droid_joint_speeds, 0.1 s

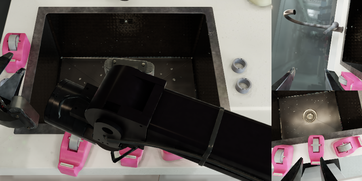R joints 64 107 108 -83 30 73, 235 2 151, 48 -8 -87, -16 -99 1, 32. L joints 0 66 19 52 27 81, 344 218 171, 88 -47 6, -1 -14 -99, 51. Camera -22 -2 686, 51 -2 -86, -3 -100 1

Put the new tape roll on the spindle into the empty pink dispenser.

[-0.01, -0.01, -0.06, 0.04, 0.00, -0.02, 0.64, 0.00, 0.00, 0.00, 0.00, 0.00, 0.00, 0.43]
